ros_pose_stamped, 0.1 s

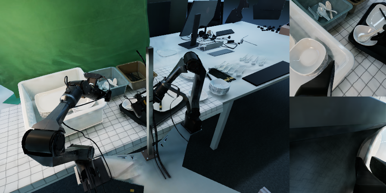R 242 -82 36, 63 18 -76, 72 23 65, 21. L 209 139 225, 55 -48 -68, -66 -75 -1, 100. Camera -569 300 772, 72 -38 -59, -47 -88 0
right_pose: {position: {x: 0.2424, y: -0.0823, z: 0.0361}, orientation: {x: 0.556, y: 0.754, z: 0.275, w: 0.214}}
right_gripper: {position: 0.0214}
left_pose: {position: {x: 0.2093, y: 0.1386, z: 0.2255}, orientation: {x: 0.859, y: -0.323, z: 0.374, w: 0.137}}
left_gripper: {position: 0.0998}

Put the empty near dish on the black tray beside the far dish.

right_pose: {position: {x: 0.2305, y: -0.0865, z: 0.0522}, orientation: {x: 0.557, y: 0.754, z: 0.274, w: 0.213}}
right_gripper: {position: 0.0215}
left_pose: {position: {x: 0.2091, y: 0.1386, z: 0.2253}, orientation: {x: 0.859, y: -0.323, z: 0.373, w: 0.137}}
